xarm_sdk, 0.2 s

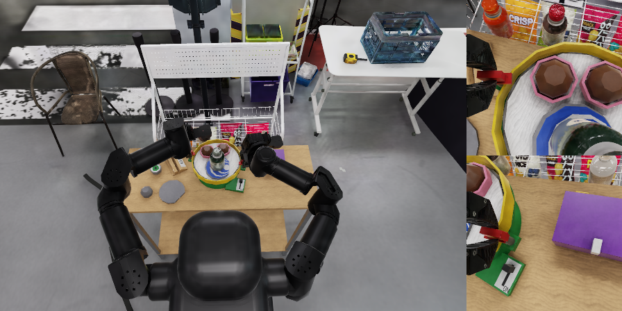R 554 -100 231, 21 16 -96, -95 -21 -24, 15. L 606 157 232, 25 -3 -97, -94 -23 -24, 12. Camera -147 -31 1361, 54 -1 -84, -2 -100 1
right.set_servo_cartesian([553.8, -99.5, 231.4, -166.0, 6.1, -75.8])
right.set_gripper_position(136)
left.set_servo_cartesian([605.9, 157.4, 232.0, -166.3, -5.0, -77.3])
left.set_gripper_position(111)

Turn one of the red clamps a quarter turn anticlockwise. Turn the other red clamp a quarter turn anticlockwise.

right.set_servo_cartesian([554.8, -99.4, 231.3, -164.3, 1.7, -59.2])
right.set_gripper_position(75)
left.set_servo_cartesian([606.3, 157.3, 232.2, -168.1, -8.6, -60.1])
left.set_gripper_position(71)
